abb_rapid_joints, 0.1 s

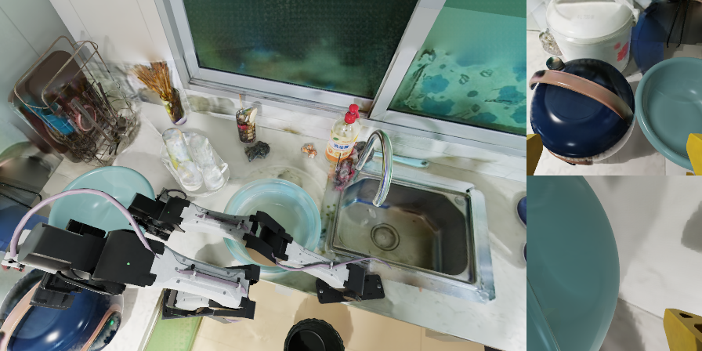R joints 69 153 145 -46 0 90, 227 377 74, 20 56 -81, -28 -76 -59, 66. L joints 77 53 94 -79 0 0, 40 420 395, 16 79 -60, 98 -21 0, 94. Camera -120 31 972, 49 -3 -87, -8 -100 -1
T_ROB_R: MoveAbsJ [69.2,153.1,145.4,-46.4,-0.3,89.7], vmax, fine, tool0;
T_ROB_R: g_MoveTo 65.8;
T_ROB_L: MoveAbsJ [77.3,52.6,94.4,-78.7,-0.2,-0.1], vmax, fine, tool0;
T_ROB_L: g_MoveTo 94.0;

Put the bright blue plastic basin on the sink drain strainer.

T_ROB_R: MoveAbsJ [69.3,152.4,145.2,-45.4,0.0,89.7], vmax, fine, tool0;
T_ROB_R: g_MoveTo 66.5;
T_ROB_L: MoveAbsJ [77.4,52.6,94.4,-78.7,0.0,-0.1], vmax, fine, tool0;
